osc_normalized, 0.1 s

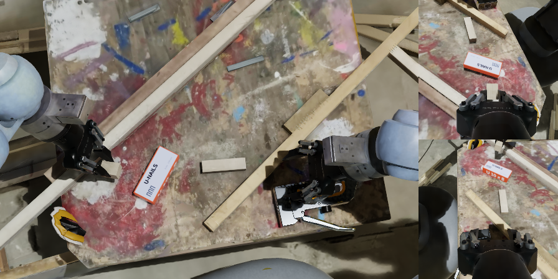R 276 -180 82, 18 46 -87, 95 -31 3, 65. L 407 119 63, -34 -27 -90, -83 53 15, 24. Camera 115 28 1211, 24 -9 -97, -34 -94 0

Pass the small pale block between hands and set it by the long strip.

[0.048, 0.058, 0.028, 0.015, -0.012, -0.041, -0.26, -0.004, -0.043, 0.020, -0.016, 0.078, 0.087, 1.00]
